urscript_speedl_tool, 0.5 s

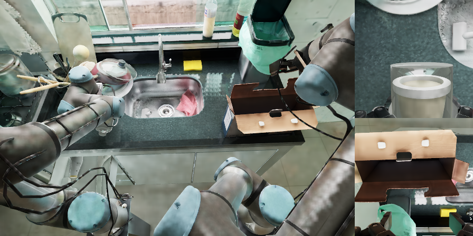R 342 498 480, -2 88 48, -100 -1 -3, 88. L -371 850 532, 0 100 0, 100 0 2, 80. Camera 917, -2 85 53, 100 2 0

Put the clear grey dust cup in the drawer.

speedl(in_tool([0.000, 0.000, 0.000, 0.00, 0.00, 0.00]), a=5) # right
rq_move(0) # right
speedl(in_tool([-0.101, -0.121, -0.025, 0.00, 0.00, -0.82]), a=5) # left
rq_move(140) # left
